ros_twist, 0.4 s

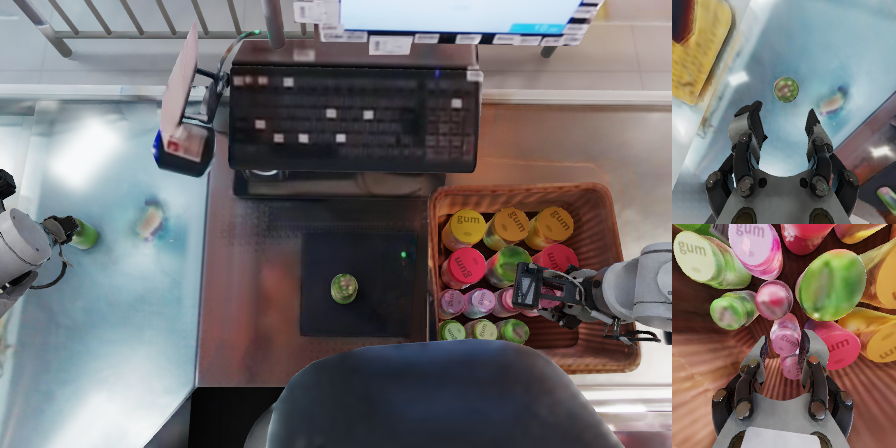R 280 -330 96, 7 26 -96, 96 -28 -1, 42. L 422 504 124, 35 22 -91, 53 -85 0, 55. Camera 184 34 964, 27 -1 -96, -4 -100 0

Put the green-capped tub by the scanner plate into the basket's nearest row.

right_twist: {linear: {x: 0.019, y: 0.140, z: 0.155}, angular: {x: -0.21, y: 0.09, z: -0.16}}
right_gripper: {position: 0.041}
left_twist: {linear: {x: 0.000, y: 0.000, z: 0.000}, angular: {x: 0.00, y: 0.00, z: 0.00}}
left_gripper: {position: 0.056}
